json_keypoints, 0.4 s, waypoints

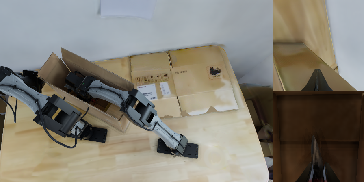R 179 279 44, 8 32 -95, 95 -30 -2, 14. L 179 429 209, 56 -10 -82, 83 3 56, 0. Camera -99 -40 970, 36 6 -93, 16 -99 0
{"right": {"points": [170.1, 241.0, 158.0, 162.9, 284.0, 44.9, 195.4, 273.7, 44.0]}, "left": {"points": [111.1, 441.8, 307.5, 186.9, 429.5, 214.7, 170.4, 429.0, 203.5]}}

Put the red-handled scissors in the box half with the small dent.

{"right": {"points": [170.5, 238.5, 141.5, 171.3, 276.3, 27.2, 190.3, 270.0, 27.0]}, "left": {"points": [110.8, 439.7, 307.6, 186.5, 428.5, 214.7, 170.0, 428.0, 203.4]}}
